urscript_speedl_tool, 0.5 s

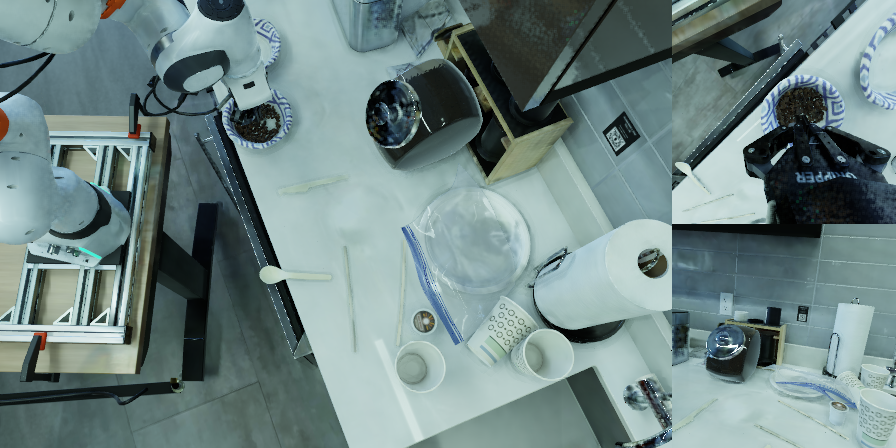R -179 1019 565, 0 100 -1, 38 1 93, 8. Camera 1071, 0 95 30, 100 0 0

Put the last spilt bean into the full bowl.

speedl(in_tool([0.000, 0.001, 0.004, 0.00, 0.01, 0.00]), a=5)
rq_move(254)
